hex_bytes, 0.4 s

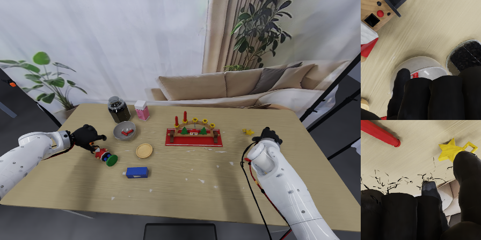R 406 609 420, -22 66 72, -95 2 -31, 33, tips 7 -126 205, 17 -161 195, -4 -128 129, 4 -129 100, 23 -132 101. L -452 621 405, 4 100 -1, 48 -1 88, 51, tips -29 127 200, -14 188 194, -21 138 96, -6 135 87, 10 128 81. Camera 708, -1 74 68, 100 1 0

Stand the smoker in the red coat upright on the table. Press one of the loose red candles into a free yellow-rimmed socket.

9146FC7CF9827F7951AEA8008008008008008008008008008008008008008008008E672A8ED81C86284F6B8800800800800800800800800800800800800800800800
